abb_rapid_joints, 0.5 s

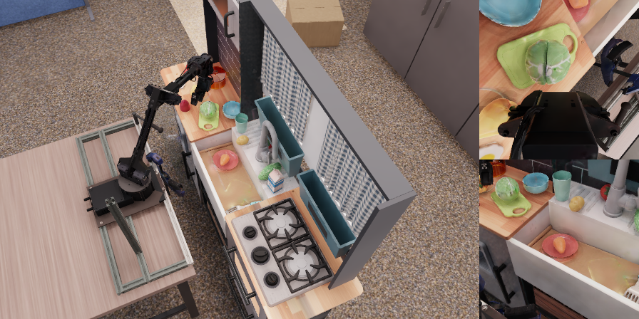R joints 38 48 -36 1 107 81, 301 242 73, -41 -29 -87, -58 -65 49, 45. Camera 27 -741 1214, 22 50 -84, 91 -42 -1
MoveAbsJ [37.7,48.0,-35.8,1.3,107.2,81.2], vmax, fine, tool0;
g_MoveTo 45.4;

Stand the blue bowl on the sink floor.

MoveAbsJ [37.8,47.6,-36.1,1.4,107.8,81.3], vmax, fine, tool0;
g_MoveTo 39.7;
